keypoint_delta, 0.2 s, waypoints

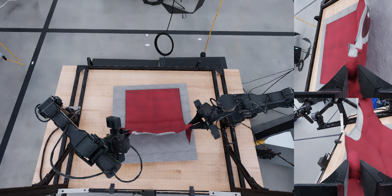R 192 772 200, -87 34 -37, -25 34 91, 12. L -86 760 168, 59 63 51, 7 59 -80, 12. Camera 1038, 0 92 40, 100 0 0

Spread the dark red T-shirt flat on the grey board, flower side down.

R496573447507518504512510482 L504582440499495509501509490
